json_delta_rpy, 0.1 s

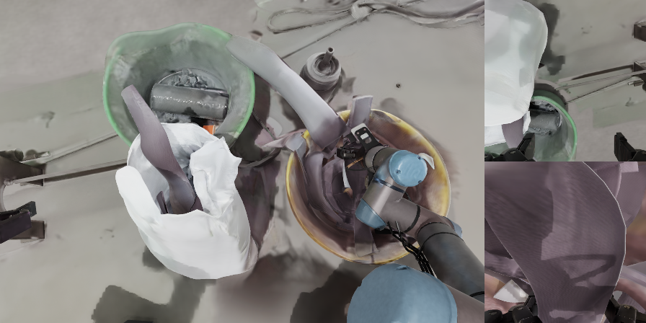R 644 -370 193, 41 9 -91, -8 100 6, 72. L 376 371 615, 46 3 -89, -2 100 3, 88. Camera 355 -53 1120, 24 4 -97, 7 -100 -3

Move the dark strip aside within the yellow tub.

{"right": {"position": {"x": 1.0, "y": -4.8, "z": 1.0}, "rotation": {"roll": 0.0, "pitch": 0.0, "yaw": -1.8}, "grip": 0.37}}
